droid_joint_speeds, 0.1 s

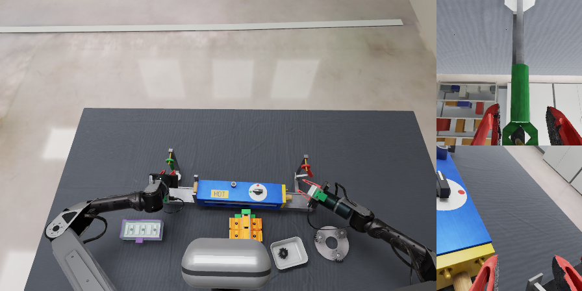R joints 17 101 -60 -79 3 34, 453 -303 208, 66 69 -30, 74 -53 42, 38. L joints -31 133 -53 57 79 98, 522 219 199, 71 -4 -70, 7 100 1, 29. Camera 62 -3 1261, 48 2 -88, -1 -100 -2

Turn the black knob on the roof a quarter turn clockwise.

[0.42, 0.27, 0.26, 2.07, -0.92, -1.70, 0.57, 0.00, 0.00, 0.00, 0.00, 0.00, 0.00, 0.67]
